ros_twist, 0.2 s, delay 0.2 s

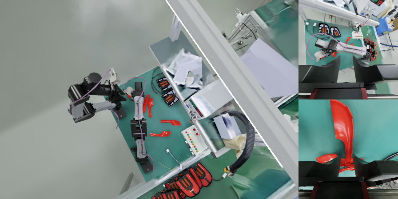R 196 183 19, -10 20 -97, 86 51 2, 41. L 104 156 430, 81 -37 -45, -16 -88 44, 42. Camera 124 -100 1252, 11 20 -97, 88 -48 0

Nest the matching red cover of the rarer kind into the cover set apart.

right_twist: {linear: {x: 0.000, y: 0.000, z: 0.000}, angular: {x: 0.00, y: 0.00, z: 0.00}}
right_gripper: {position: 0.042}
left_twist: {linear: {x: 0.000, y: 0.000, z: 0.000}, angular: {x: 0.00, y: 0.00, z: 0.00}}
left_gripper: {position: 0.042}
